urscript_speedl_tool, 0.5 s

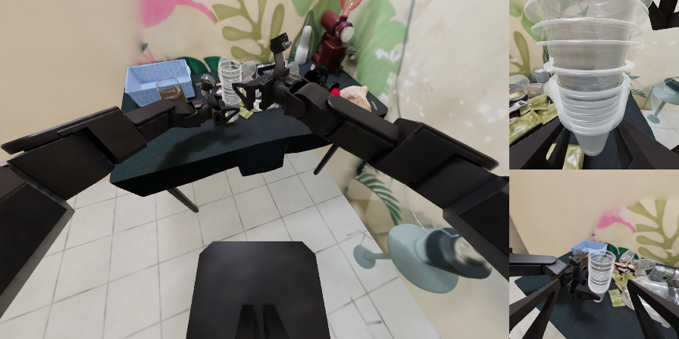R -12 226 415, -76 8 65, 65 2 76, 99. L -72 362 489, 90 8 43, 43 2 -90, 53. Base. Camera 454, 1 86 51, 100 -1 0

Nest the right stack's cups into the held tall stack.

speedl(in_tool([0.004, 0.054, -0.138, -0.11, -0.06, -0.01]), a=5) # right
rq_move(1) # right
speedl(in_tool([0.001, 0.030, 0.124, 0.29, -0.01, 0.01]), a=5) # left
rq_move(136) # left
set_base([0.000, 0.000, 0.000])
